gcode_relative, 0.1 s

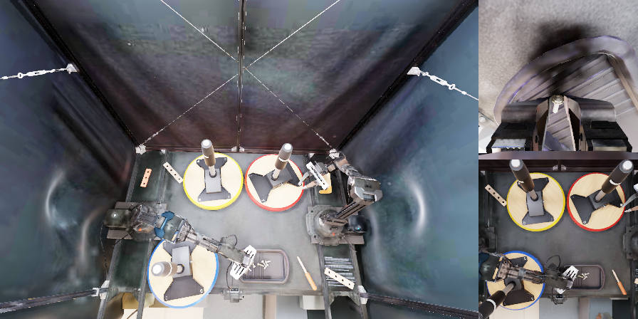R 172 -328 141, -45 82 -36, -89 -45 8, 19. L -209 -58 15, -14 -18 -97, 81 -59 0, 11. Camera -217 9 1240, 43 -1 -90, 2 -100 2

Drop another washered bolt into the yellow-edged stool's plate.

T1 G91 G1 X0.0 Y0.0 Z0.0 A0.0 B0.0 C0.0 S19.1
T2 G91 G1 X1.2 Y1.1 Z9.0 A0.3 B-0.3 C-0.1 S0.0
